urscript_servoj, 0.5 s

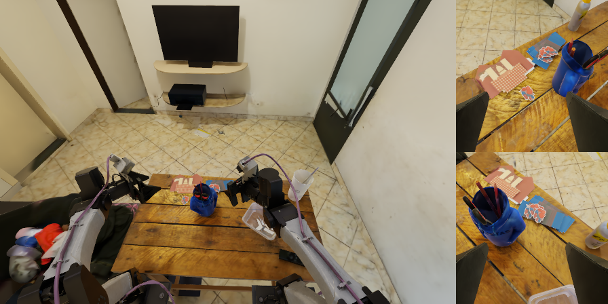R joints 21 63 47 -4 -20 -5, 317 -77 243, 70 64 -32, 67 -74 -2, 87. L joints 25 67 48 -12 64 21, 323 250 241, 73 -65 -22, -64 -76 12, 86. Camera -88 -64 832, 70 2 -71, 3 -100 0
servoj([0.3696, 1.1024, 0.8266, -0.0659, -0.3542, -0.0954]) # right
rq_move(1) # right
servoj([0.4428, 1.1654, 0.8408, -0.2039, 1.1181, 0.3610]) # left
rq_move(2) # left

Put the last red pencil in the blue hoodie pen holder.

servoj([0.3629, 1.0558, 0.8217, -0.0929, -0.3302, -0.0818]) # right
rq_move(0) # right
rq_move(0) # left
